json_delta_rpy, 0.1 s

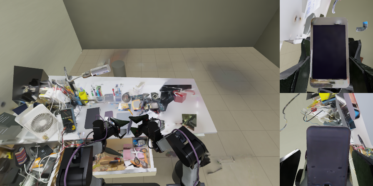R 364 70 122, 74 64 -19, -30 7 -95, 87. L 338 95 129, 65 -70 -28, 33 -7 94, 63. Camera -88 14 886, 69 -1 -73, -3 -100 -1

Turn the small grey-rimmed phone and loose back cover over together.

{"right": {"position": {"x": -0.2, "y": -0.8, "z": 0.0}, "grip": 0.95}, "left": {"grip": 0.25}}
